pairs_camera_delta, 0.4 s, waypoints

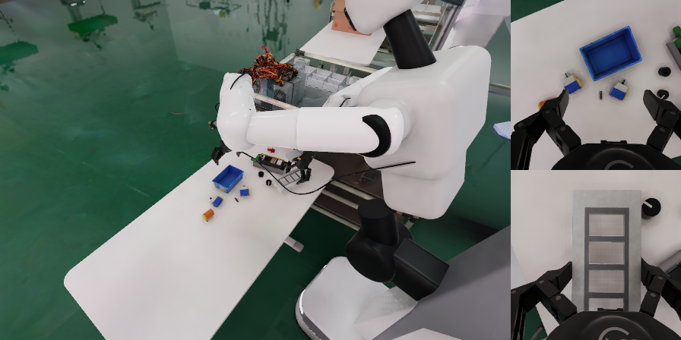R 181 49 1277, -38 79 48, -50 -61 62, 81. L -122 -43 1124, -15 49 86, 85 -38 37, 97. Camera 997, 0 -70 -71

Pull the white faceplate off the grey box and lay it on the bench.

R: position x=+4 y=+24 z=+5 rotation rx=+0.2 ry=-3.5 rz=-2.4 grip=-16 | L: position x=+0 y=+0 z=+0
